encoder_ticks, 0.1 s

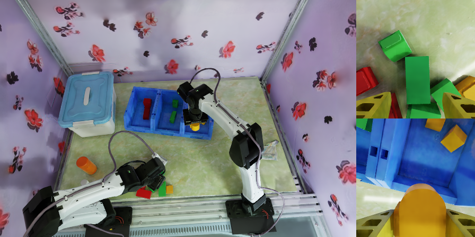R joints 31 119 114 -78 5 26, 369 -94 151, 13 -1 -99, 10 -99 2, 43. L joints -60 68 37 -36 -11 -21, 152 97 71, 35 -24 -91, -60 -80 -2, 48. Camera -105 -3 953, 53 -2 -85, -6 -100 -2
2405,3402,3343,1159,2100,2340,43,1360,2822,2469,1640,1927,1812,48

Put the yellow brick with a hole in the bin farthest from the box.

2361,3438,3312,1264,2152,2554,0,1343,2796,2450,1657,1908,1778,48
